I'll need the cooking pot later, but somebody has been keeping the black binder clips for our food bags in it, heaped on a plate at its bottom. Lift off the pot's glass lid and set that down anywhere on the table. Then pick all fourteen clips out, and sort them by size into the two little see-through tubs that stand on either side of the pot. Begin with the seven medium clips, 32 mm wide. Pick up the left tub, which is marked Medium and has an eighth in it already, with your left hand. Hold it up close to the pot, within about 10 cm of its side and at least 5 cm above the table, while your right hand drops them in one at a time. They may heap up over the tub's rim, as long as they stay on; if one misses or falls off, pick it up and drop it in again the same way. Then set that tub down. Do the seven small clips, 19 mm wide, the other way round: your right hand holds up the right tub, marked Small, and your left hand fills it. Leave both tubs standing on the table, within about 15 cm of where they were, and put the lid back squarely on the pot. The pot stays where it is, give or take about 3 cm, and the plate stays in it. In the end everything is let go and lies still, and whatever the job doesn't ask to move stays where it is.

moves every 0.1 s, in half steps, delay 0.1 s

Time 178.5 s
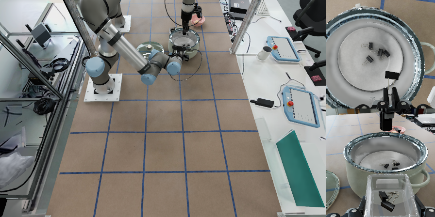C561 R535718484520546587598500478064 L543704519499600500512500401009

L500494498
hold
hold
hold
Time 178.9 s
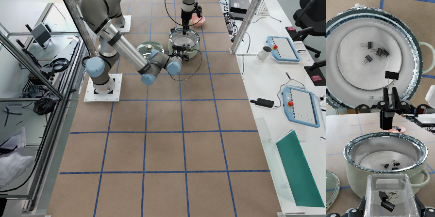C561 R535718484520546587598500478064 L543704519499600500513500401009

hold
hold
hold
L500504502
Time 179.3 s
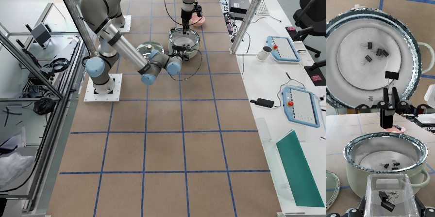C561 R535718484520546587598500478064 L543703519500600500513500401009

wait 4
L495504478502496500491
L482514422502490500491
L461526351500480500491
L437540287500472500491
L418548262500468500491
L432540308500474500491
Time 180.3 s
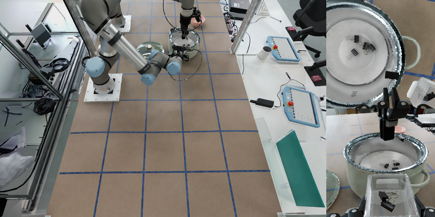C561 R535718484520546587598500478064 L540706505500600500519500402009

L438534345500480500491
L458522401500488500491
L473514441500492500491
L483508466
